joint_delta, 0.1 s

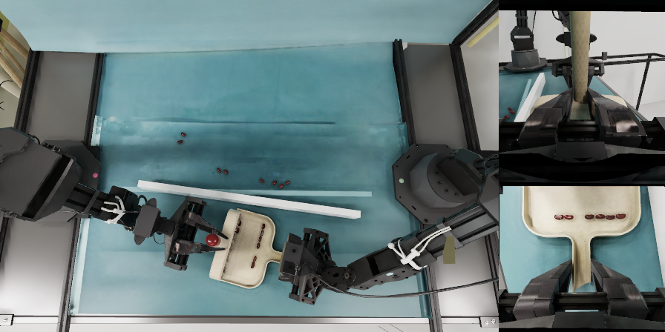R joints 39 17 31 -50 32 94, -187 -95 19, 12 50 -85, 97 -26 -1, 25. L joints -24 28 54 -9 -91 2, -150 56 114, -26 -95 16, -97 26 0, 18. Camera -162 14 795, 25 -2 -97, 1 -100 3

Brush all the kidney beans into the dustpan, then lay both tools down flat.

R500512501509497498475 L511499447501562510482
